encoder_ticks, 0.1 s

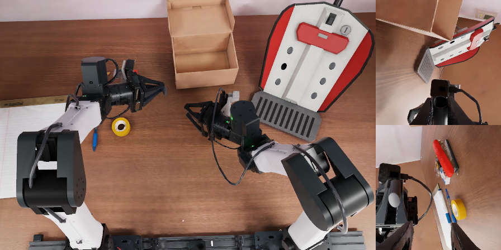R joints 25 104 35 48 -29 87, 355 13 113, 53 79 -30, -28 -18 -94, 33. L joints -2 109 61 3 64 -59, 419 92 141, 30 -90 -31, 28 -23 93, 12. Camera 18 25 913, 35 -1 -94, -3 -100 0
2337,3228,2442,2597,1718,3038,33,2031,3289,2743,2081,2771,1377,12

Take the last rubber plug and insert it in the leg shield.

2349,3215,2469,2615,1740,3045,34,2011,3285,2715,2113,2771,1337,5
